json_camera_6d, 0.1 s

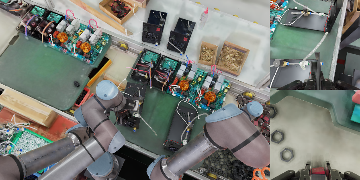R 558 205 1501, -9 38 92, 9 -92 38, 31. L -30 124 1201, 25 41 88, -18 91 -37, 9. Camera 1487, 0 -39 -92
{"right": {"position": [0.558, 0.205, 1.501], "rotation": [-0.992, -0.117, -0.044, 0.091, -0.919, 0.383], "gripper": 0.031}, "left": {"position": [-0.030, 0.124, 1.201], "rotation": [0.950, 0.068, -0.304, -0.184, 0.910, -0.371], "gripper": 0.009}}

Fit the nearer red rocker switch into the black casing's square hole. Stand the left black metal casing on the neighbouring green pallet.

{"right": {"position": [0.557, 0.179, 1.439], "rotation": [-0.992, -0.082, -0.093, 0.044, -0.934, 0.355], "gripper": 0.000}, "left": {"position": [-0.016, 0.114, 1.201], "rotation": [0.966, -0.124, -0.225, 0.033, 0.929, -0.369], "gripper": 0.000}}
